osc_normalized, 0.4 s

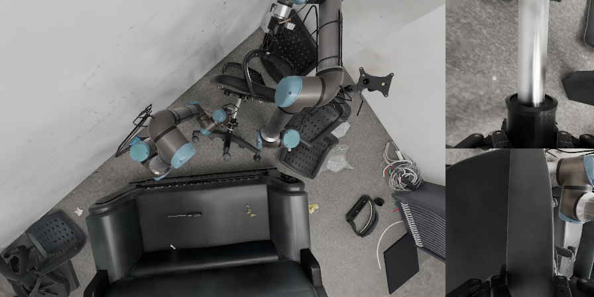R 474 -298 600, -73 29 -62, -66 -3 75, 47. L 125 -139 257, -17 -37 -91, -39 -83 40, 48. Camera 87 3 1529, -11 -4 -99, -8 -100 5

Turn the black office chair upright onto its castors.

[-0.059, 0.001, 0.130, -0.030, -0.044, -0.031, 0.81, 0.028, 0.007, 0.052, -0.018, -0.056, -0.026, 0.81]
